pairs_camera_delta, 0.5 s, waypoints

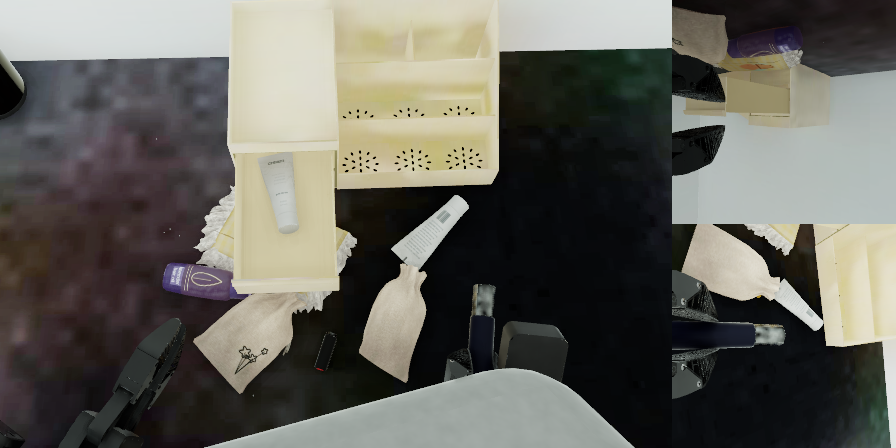R 163 151 776, 7 -28 96, 99 11 -4, 28. L -180 120 771, 48 -82 30, 0 -35 -94, 23. Camera 883, 0 -34 -94

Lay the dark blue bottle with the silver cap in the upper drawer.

R: position x=-7 y=-13 z=-19 rotation rx=+0.6 ry=-0.3 rz=+0.2 grip=-17 | L: position x=+0 y=+0 z=+0 rotation rx=-0.1 ry=+0.1 rz=-0.3 grip=+1
